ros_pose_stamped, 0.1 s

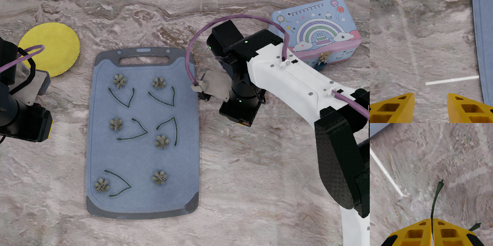R 340 -108 41, -3 -1 -100, 91 -42 -2, 1. L 283 303 116, 16 1 -99, -19 -98 -3, 30. Camera -1 -10 871, 36 2 -93, 1 -100 -2
right_pose: {position: {x: 0.3402, y: -0.1082, z: 0.0410}, orientation: {x: -0.844, y: -0.536, z: 0.014, w: 0.002}}
right_gripper: {position: 0.0011}
left_pose: {position: {x: 0.2829, y: 0.3027, z: 0.1160}, orientation: {x: -0.992, y: 0.094, z: -0.079, w: 0.010}}
left_gripper: {position: 0.0298}

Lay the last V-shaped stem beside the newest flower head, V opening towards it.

right_pose: {position: {x: 0.3117, y: -0.0882, z: 0.0897}, orientation: {x: -0.810, y: -0.586, z: -0.002, w: -0.004}}
right_gripper: {position: 0.0000}
left_pose: {position: {x: 0.2863, y: 0.3180, z: 0.1270}, orientation: {x: -0.992, y: 0.102, z: -0.071, w: -0.005}}
left_gripper: {position: 0.0296}
